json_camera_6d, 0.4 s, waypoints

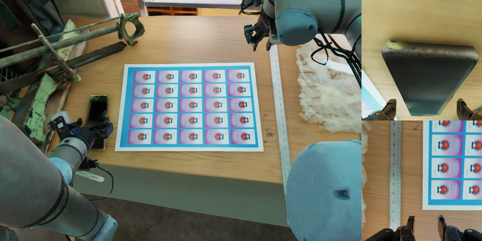R 257 -238 812, 6 29 96, -100 0 6, 37. L -291 -2 860, 2 -46 89, -100 2 4, 88. Camera 802, -6 -38 -92
{"right": {"position": [0.257, -0.238, 0.812], "rotation": [-0.015, 0.958, -0.285, -0.998, 0.003, 0.062], "gripper": 0.037}, "left": {"position": [-0.291, -0.002, 0.860], "rotation": [0.034, 0.889, 0.457, -0.999, 0.019, 0.037], "gripper": 0.088}}

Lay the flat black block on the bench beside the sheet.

{"right": {"position": [0.257, -0.238, 0.813], "rotation": [-0.015, 0.958, -0.286, -0.998, 0.003, 0.062], "gripper": 0.085}, "left": {"position": [-0.297, -0.038, 0.773], "rotation": [0.035, 0.889, 0.456, -0.999, 0.021, 0.037], "gripper": 0.088}}
